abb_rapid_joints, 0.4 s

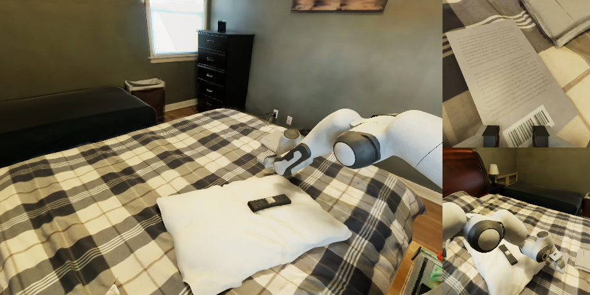R joints -15 78 -15 -67 -4 165 60, 703 -348 79, 26 -35 -90, -48 -85 20, 29. Camera 191 554 753, 64 -57 -51, -64 -77 5
MoveAbsJ [-15.2,77.8,-15.0,-66.6,-4.1,164.9,60.0], vmax, fine, tool0;
g_MoveTo 28.6;

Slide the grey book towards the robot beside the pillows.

MoveAbsJ [-25.3,80.6,-7.7,-60.5,-3.3,167.5,51.9], vmax, fine, tool0;
g_MoveTo 0.0;
